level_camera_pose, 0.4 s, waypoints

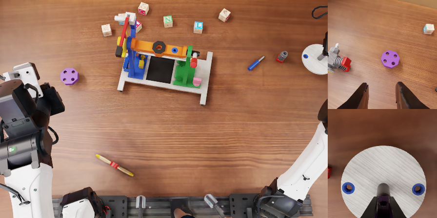R 514 786 434, 3 97 23, 99 1 -17, 11. L -314 646 255, -24 61 75, 95 -1 31, 29. Camera 886, -1 95 30, 100 1 0
R629697358503597523599501483011 L422662314476561575595499531029

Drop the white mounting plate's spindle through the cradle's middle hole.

R600663364500588548599494511000 L422662314476561575595499531030
